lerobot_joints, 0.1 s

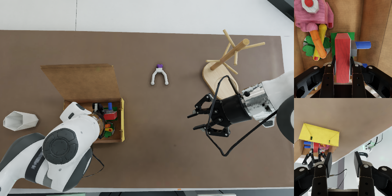R joints 13 -3 -6 -115 41 96 62, 461 -171 242, -27 63 -73, -91 -42 -3, 40. L joints 29 -13 -61 -135 -7 139 -117, 480 173 98, 21 1 -98, 98 7 21, 28. Camera 462 0 751, 15 -2 -99, 1 -100 2
{"right_j1.pos": 13.4, "right_j2.pos": -2.9, "right_j3.pos": -6.5, "right_j4.pos": -114.8, "right_j5.pos": 41.4, "right_j6.pos": 95.7, "right_j7.pos": 61.7, "right_grip.pos": 46, "left_j1.pos": 29.2, "left_j2.pos": -13.2, "left_j3.pos": -60.5, "left_j4.pos": -135.1, "left_j5.pos": -6.9, "left_j6.pos": 139.5, "left_j7.pos": -117.3, "left_grip.pos": 32}

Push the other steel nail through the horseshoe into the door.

{"right_j1.pos": 13.4, "right_j2.pos": -2.9, "right_j3.pos": -6.5, "right_j4.pos": -114.8, "right_j5.pos": 41.4, "right_j6.pos": 95.7, "right_j7.pos": 61.7, "right_grip.pos": 46, "left_j1.pos": 29.6, "left_j2.pos": -12.3, "left_j3.pos": -60.9, "left_j4.pos": -134.2, "left_j5.pos": -5.8, "left_j6.pos": 140.1, "left_j7.pos": -117.9, "left_grip.pos": 0}
